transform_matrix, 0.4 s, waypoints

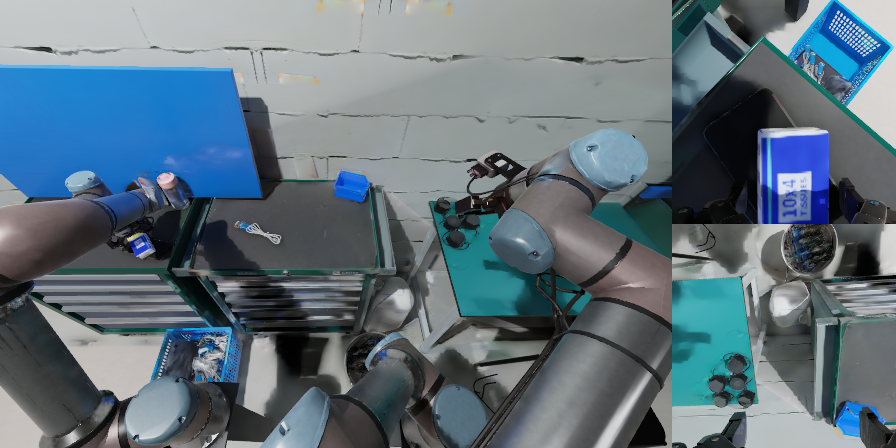R 373 -361 426, 48 0 -88, -1 100 -1, 88. L 515 686 35, 0 0 -100, -68 73 0, 77. Camera -53 -34 904, 62 0 -78, 3 -100 2
right matrix: -0.879 -0.014 0.477 0.373 -0.015 1.000 0.001 -0.361 -0.477 -0.006 -0.879 0.426; gripper: 0.088
left matrix: -0.731 -0.682 0.003 0.515 -0.682 0.731 0.002 0.686 -0.004 0.000 -1.000 0.035; gripper: 0.077

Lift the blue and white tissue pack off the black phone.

left matrix: -0.731 -0.682 -0.001 0.514 -0.682 0.731 0.003 0.685 -0.001 0.003 -1.000 0.030
